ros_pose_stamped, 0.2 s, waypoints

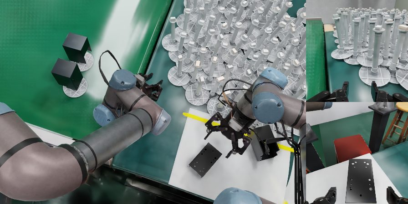R 419 -225 108, -53 37 -76, 58 82 0, 87. L 673 13 55, 73 -45 -51, -52 -85 0, 44. Camera 154 -44 1099, 38 5 -93, 13 -99 0
right_pose: {position: {x: 0.4190, y: -0.2253, z: 0.1081}, orientation: {x: -0.285, y: -0.894, z: -0.104, w: 0.328}}
right_gripper: {position: 0.0870}
left_pose: {position: {x: 0.6733, y: 0.0132, z: 0.0549}, orientation: {x: 0.836, y: -0.236, z: 0.476, w: 0.135}}
left_gripper: {position: 0.0437}

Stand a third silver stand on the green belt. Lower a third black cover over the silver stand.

right_pose: {position: {x: 0.4191, y: -0.2253, z: 0.1081}, orientation: {x: -0.286, y: -0.894, z: -0.104, w: 0.328}}
right_gripper: {position: 0.0876}
left_pose: {position: {x: 0.6800, y: -0.0386, z: 0.0394}, orientation: {x: 0.826, y: -0.260, z: 0.477, w: 0.151}}
left_gripper: {position: 0.0441}
